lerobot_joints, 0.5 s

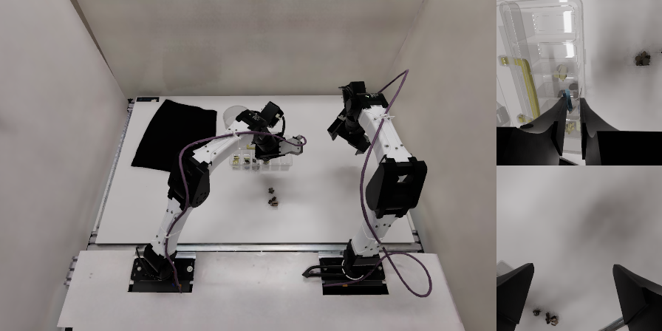R joints 2 106 100 -68 17 44, 388 -316 166, 29 -29 -91, -70 -71 1, 86. L joints -41 130 122 -60 13 53, 378 -44 105, 13 -42 -90, -98 7 -18, 15. Camera -183 23 954, 52 1 -85, 0 -100 -1
{"right_j1.pos": 2.5, "right_j2.pos": 106.0, "right_j3.pos": 100.3, "right_j4.pos": -68.1, "right_j5.pos": 17.4, "right_j6.pos": 44.1, "right_grip.pos": 100, "left_j1.pos": -40.8, "left_j2.pos": 130.2, "left_j3.pos": 122.0, "left_j4.pos": -59.7, "left_j5.pos": 13.4, "left_j6.pos": 52.5, "left_grip.pos": 17}

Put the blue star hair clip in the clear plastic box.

{"right_j1.pos": 2.5, "right_j2.pos": 106.0, "right_j3.pos": 100.3, "right_j4.pos": -68.1, "right_j5.pos": 17.4, "right_j6.pos": 44.1, "right_grip.pos": 99, "left_j1.pos": -39.6, "left_j2.pos": 131.3, "left_j3.pos": 115.8, "left_j4.pos": -50.2, "left_j5.pos": 11.5, "left_j6.pos": 51.1, "left_grip.pos": 9}
